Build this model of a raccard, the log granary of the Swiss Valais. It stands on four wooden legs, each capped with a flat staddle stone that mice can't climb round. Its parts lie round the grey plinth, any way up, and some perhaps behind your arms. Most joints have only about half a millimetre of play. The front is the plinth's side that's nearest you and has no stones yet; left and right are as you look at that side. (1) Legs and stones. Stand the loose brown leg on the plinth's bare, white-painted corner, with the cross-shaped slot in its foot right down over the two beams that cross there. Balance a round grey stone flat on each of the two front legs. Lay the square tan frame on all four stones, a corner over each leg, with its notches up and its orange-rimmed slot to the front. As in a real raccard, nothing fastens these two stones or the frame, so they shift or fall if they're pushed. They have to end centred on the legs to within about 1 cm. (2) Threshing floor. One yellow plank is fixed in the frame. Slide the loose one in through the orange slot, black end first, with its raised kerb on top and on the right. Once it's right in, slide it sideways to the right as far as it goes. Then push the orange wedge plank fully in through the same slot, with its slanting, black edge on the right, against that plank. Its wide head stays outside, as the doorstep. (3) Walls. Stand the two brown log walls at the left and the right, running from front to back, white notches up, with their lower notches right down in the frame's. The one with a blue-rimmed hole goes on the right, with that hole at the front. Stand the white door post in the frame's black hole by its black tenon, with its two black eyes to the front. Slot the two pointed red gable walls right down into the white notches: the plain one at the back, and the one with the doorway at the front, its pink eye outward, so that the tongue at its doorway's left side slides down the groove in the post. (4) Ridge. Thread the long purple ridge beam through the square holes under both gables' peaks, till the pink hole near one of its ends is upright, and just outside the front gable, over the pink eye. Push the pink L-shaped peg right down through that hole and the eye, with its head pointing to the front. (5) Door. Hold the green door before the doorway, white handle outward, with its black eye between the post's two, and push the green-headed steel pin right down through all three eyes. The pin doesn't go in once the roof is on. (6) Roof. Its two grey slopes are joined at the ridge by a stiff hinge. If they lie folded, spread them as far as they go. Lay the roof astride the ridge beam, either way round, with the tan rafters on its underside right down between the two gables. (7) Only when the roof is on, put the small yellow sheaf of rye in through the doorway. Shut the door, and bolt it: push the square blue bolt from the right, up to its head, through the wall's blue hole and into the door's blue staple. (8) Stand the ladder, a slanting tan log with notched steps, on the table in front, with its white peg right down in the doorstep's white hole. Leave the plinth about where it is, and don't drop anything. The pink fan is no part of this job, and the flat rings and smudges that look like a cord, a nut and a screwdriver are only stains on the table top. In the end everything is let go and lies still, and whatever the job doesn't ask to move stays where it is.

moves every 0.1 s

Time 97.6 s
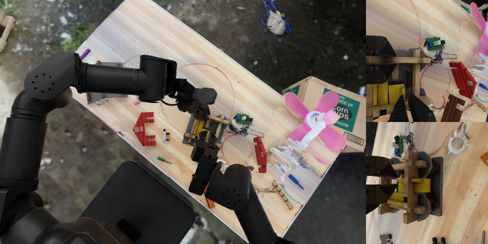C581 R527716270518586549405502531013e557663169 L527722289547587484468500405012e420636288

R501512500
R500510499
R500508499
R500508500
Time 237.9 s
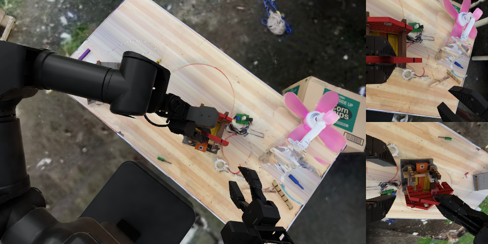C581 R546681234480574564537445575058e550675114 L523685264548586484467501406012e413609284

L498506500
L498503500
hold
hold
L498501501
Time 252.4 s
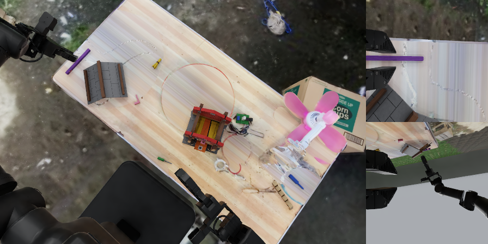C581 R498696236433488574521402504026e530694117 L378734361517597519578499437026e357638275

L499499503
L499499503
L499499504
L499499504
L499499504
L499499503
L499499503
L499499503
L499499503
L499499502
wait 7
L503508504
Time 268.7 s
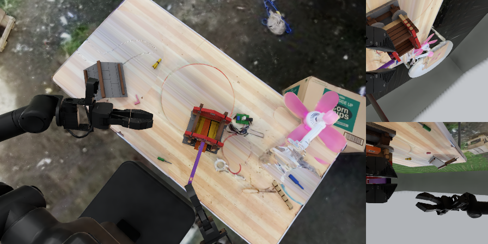C581 R507701223455500590500400500011e514687093 L478680276597523493513425435034e338658246

R502499503 L515501497516510502500
L516501497516510502500
L516503497516511502500
L516504497516511502500
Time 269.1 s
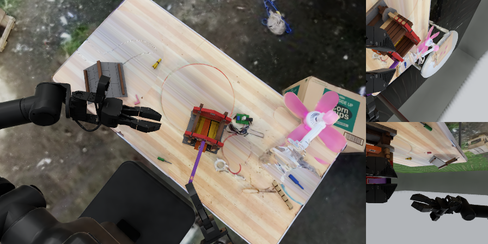C581 R508701224455500590500400500011e515687094 L484681275595528484503444417034e343651259

L515506498516511502500
L514508497516511502500
L514510498516510502500
L514513498516511503500
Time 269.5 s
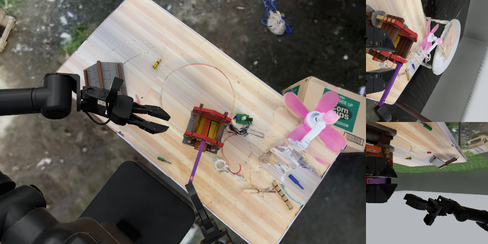C581 R508701224455500589500400500011e515687094 L491684274590536477489468406034e353639271

L513516497516511503500
L512518497516511503500
L512519497515511503500
L513517497514509502500
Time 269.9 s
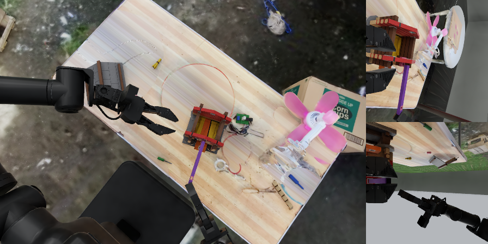C581 R508700224455500589500400500011e515687094 L497690273585545473475491404034e364630279

L513514497511507502500
L511512497509506502500
L507508499506504501500
L506506498
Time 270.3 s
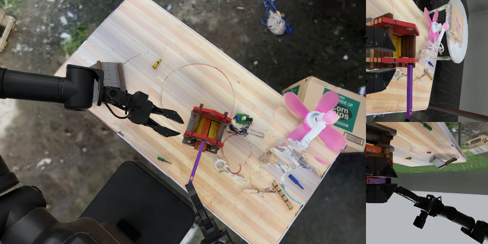C581 R508700224455500589500400500011e515687094 L501693272582550472468500405034e371626282

L506506498
L506505498
L506505498
L506505498
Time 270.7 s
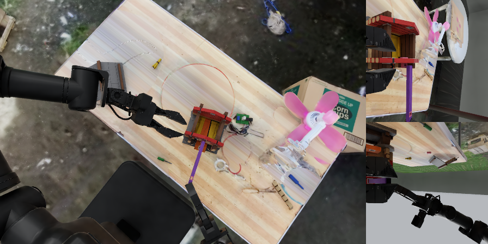C581 R508700224455500589500400500011e515687094 L503695271582550473468501405034e374626284

L506505498
L504503499
L502502499
hold
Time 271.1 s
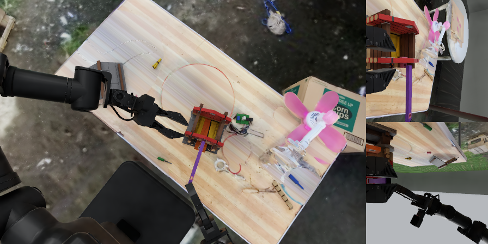C581 R508700224455500589500400500011e515687094 L505696271582550472468501405034e376626284

hold
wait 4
L500500500500501500490
L500500500500501500490
L500500500500500500492
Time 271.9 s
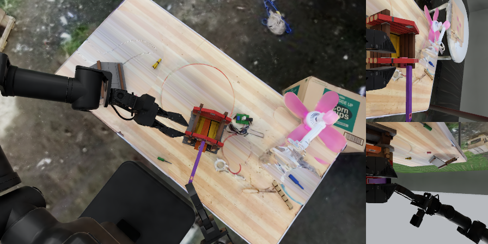C581 R508700224455500589500400500011e515687094 L505696271582550472467501405026e377626285

hold
hold
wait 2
L507505496
L514510494
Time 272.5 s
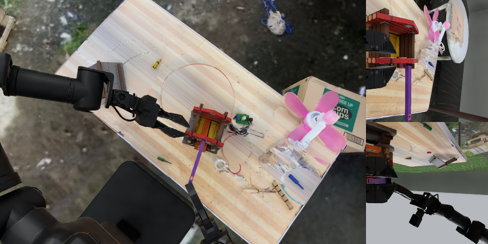C581 R508700224455500589500400500011e515687094 L507697270582550472468501405024e379626285

L510508495
L509507497
L511507498
L511508496
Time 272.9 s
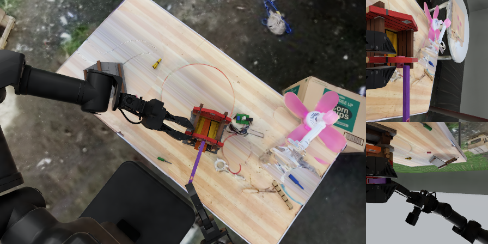C581 R508700224455500589500400500011e515687094 L511700268582550472467501405024e385626287

L508506498
L506504498
L505503499
L506504499
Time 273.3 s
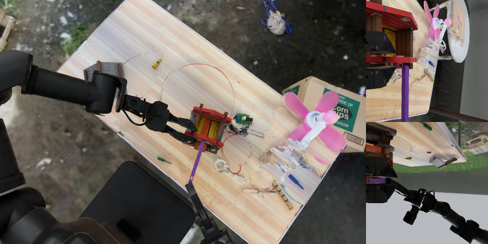C581 R508700224455500589500400500011e515687094 L514702267582550472467501405024e388627288

L506504499
L506504498
L505503499
L502501500
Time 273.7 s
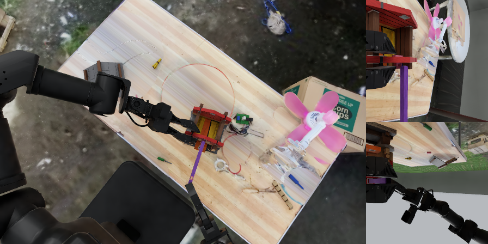C581 R508700224455500589500400500011e515687094 L515704266582550472467500406024e391628288

hold
L501500501500500500476
L501500501500500500476
L500500500501500500485
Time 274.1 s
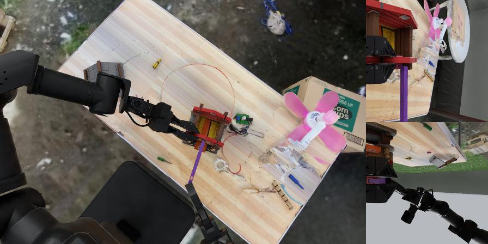C581 R508700224455500589500400500011e515687094 L516704267582550472467500405012e391628288

L500500500500500500489
L500500500500500501488
L500500501500500501488
hold
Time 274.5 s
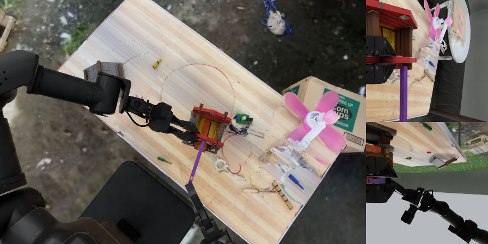C581 R508700224455500589500400500011e515687094 L516703267582550472468500405012e391627288

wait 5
R500500501
R501501502
R501501503
R501500504
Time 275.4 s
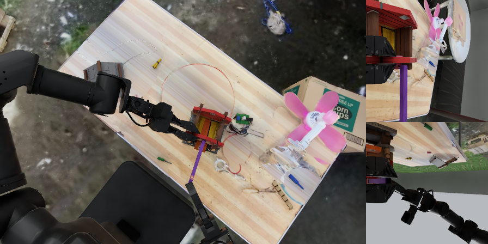C581 R508701225455500589500400500011e515687095 L516703267582551472467500405012e391627288

R501500505
R502500504
R502500504
R502500504
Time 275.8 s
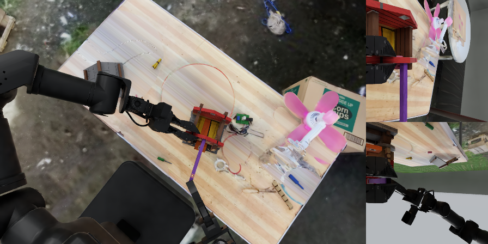C581 R508701226455500589500400500011e516688096 L516703267582551472467500405012e391627288

R502500505
R502500506
R502500507
R502500507
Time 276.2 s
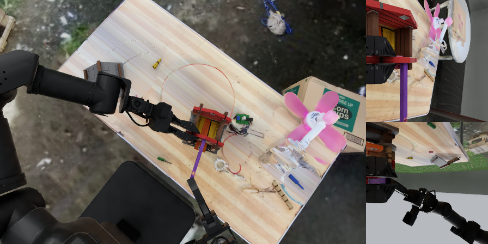C581 R509701228455500589500400500011e517689098 L516703267582551472467500405012e391627288

R501500505
R501500506
R502500507
R502500506
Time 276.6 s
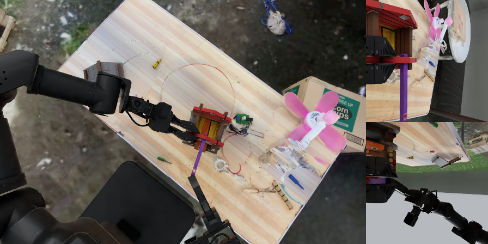C581 R510701231455500589500400500012e519690100 L516703267582551472467500405012e391627288

R502500506
R502500507
R502500507
R502500507
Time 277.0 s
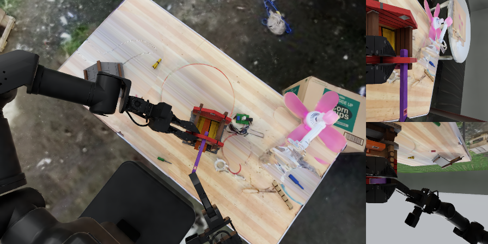C581 R511701233455500589500400500011e520691102 L516703267582551472467500405012e391627288

R502500507
R502500506
R502500507
R503500507
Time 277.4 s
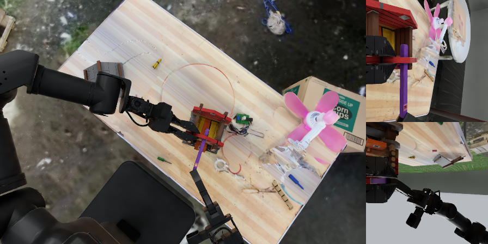C581 R512701235455500589500400500011e521692104 L516703267582551472467500405012e391627288

R502500507
R502500507
R503500507
R502500507
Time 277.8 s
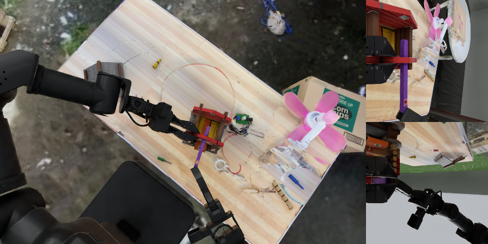C581 R513701238455500589500400500012e522692106 L516703267582551472467500405012e391627288

R502500507
R502500507
R502500507
R503500507
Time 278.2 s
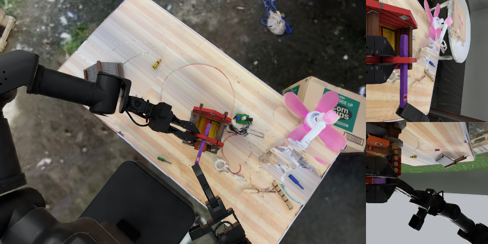C581 R513701241455500589500400500011e524693108 L516703267582551472467500405012e391627288

R503500507
R502500507
R502500507
R503500508
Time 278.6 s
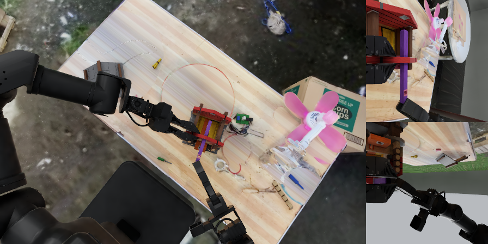C581 R514701243455500589500400500011e525694111 L516703267582551472467500405012e391627288

R503500507
R502500507
R502500507
R502500507
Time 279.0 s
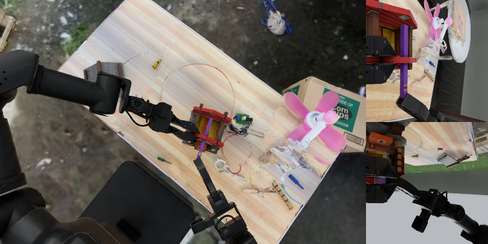C581 R515701245455500589500400500011e525694113 L516703267582551472467500405012e391627288

R503500507
R503500508
R502500506
R502500505
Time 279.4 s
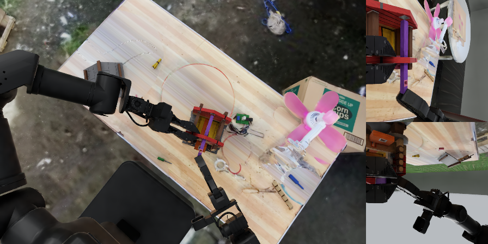C581 R516701248455500589500400500011e527695115 L516703267582551472467500405012e391627288

R502500505
R502500505
R502500504
R502500504
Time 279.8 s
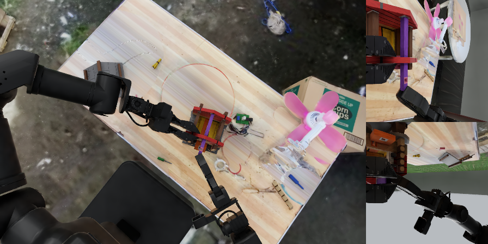C581 R517701249455500589500400500011e527695117 L516703267582551472467500405012e391627288

R502500505
R502500506
R502500507
R503500507
